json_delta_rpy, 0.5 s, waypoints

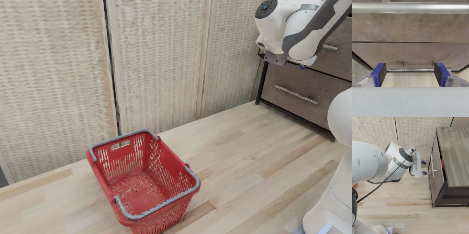R 419 -335 271, 2 -75 -66, -100 -1 -1, 78. Camera -71 524 544, 71 -48 -51, -55 -83 3

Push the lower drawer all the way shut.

{"arm": {"position": {"x": -2.9, "y": 19.2, "z": 13.5}, "rotation": {"roll": 0.2, "pitch": 0.3, "yaw": -0.1}, "grip": 1.00}}
